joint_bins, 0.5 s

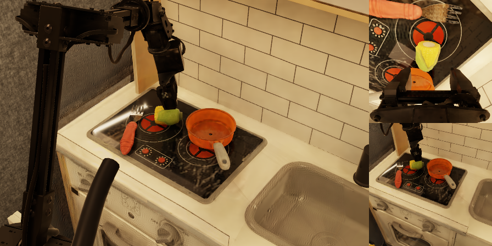R joints 23 30 -9 -11 65 78, 384 127 68, 11 -15 -98, 79 61 0, 52. Camera -141 -328 564, 60 48 -63, 63 -78 0

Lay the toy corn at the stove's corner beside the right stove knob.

127 124 135 128 126 128 255
